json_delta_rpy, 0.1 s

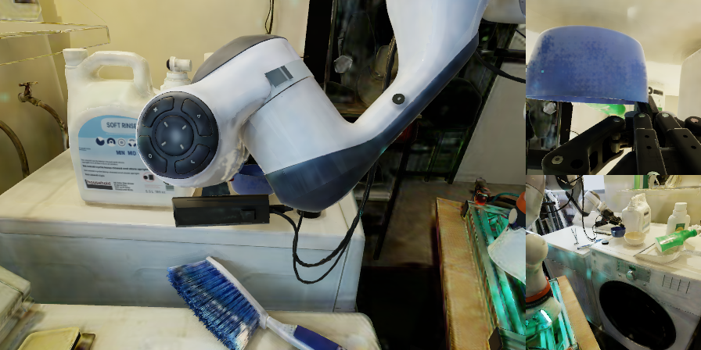R 604 262 85, 34 -81 -48, 91 42 -7, 4. Camera 336 723 339, 34 -81 -47, -91 -41 5

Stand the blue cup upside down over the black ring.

{"arm": {"position": {"x": -0.2, "y": 0.4, "z": 1.0}, "grip": 0.00}}
